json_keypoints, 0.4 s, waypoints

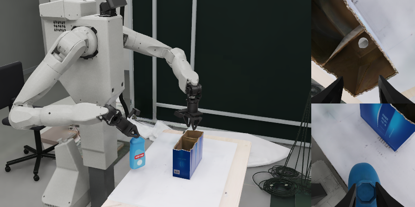R 335 -201 221, 43 56 -71, 79 -62 -1, 25. L 564 18 211, -2 -1 -100, -78 63 1, 44. Camera 986 -1642 965, -33 88 -34, 94 35 0
{"right": {"points": [282.8, -267.6, 306.0, 316.8, -187.0, 220.8, 352.3, -214.9, 220.6]}, "left": {"points": [566.5, 18.9, 330.8, 539.3, 37.8, 211.1, 589.3, -2.7, 210.6]}}

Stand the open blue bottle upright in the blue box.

{"right": {"points": [310.4, -263.0, 369.5, 344.1, -183.6, 284.3, 372.8, -203.0, 284.6]}, "left": {"points": [593.1, 88.5, 369.5, 556.9, 91.1, 250.4, 613.3, 56.9, 250.8]}}
